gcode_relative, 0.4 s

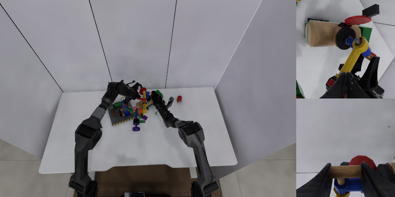R 544 -47 158, 89 46 6, 3 7 -100, 34. L 485 47 222, 33 -47 -82, 61 -55 56, 0. Camera -105 -28 1071, 56 1 -83, 2 -100 -1

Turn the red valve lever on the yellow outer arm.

T1 G91 G1 X0.0 Y0.0 Z0.0 A0.0 B0.0 C0.0 S31.6
T2 G91 G1 X0.6 Y-0.5 Z0.1 A0.2 B-0.1 C-0.1 S0.0
